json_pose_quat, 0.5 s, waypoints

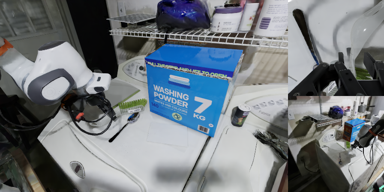R 443 -57 38, 30 -4 -95, 15 99 0, 37. Camera 200 -482 451, 61 55 -57, 63 -77 -7
{"arm": {"position": [0.443, -0.057, 0.038], "rotation": [0.151, 0.073, 0.986, -0.011], "gripper": 0.037}}

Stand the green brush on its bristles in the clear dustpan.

{"arm": {"position": [0.451, -0.058, 0.021], "rotation": [0.147, 0.074, 0.986, -0.010], "gripper": 0.000}}
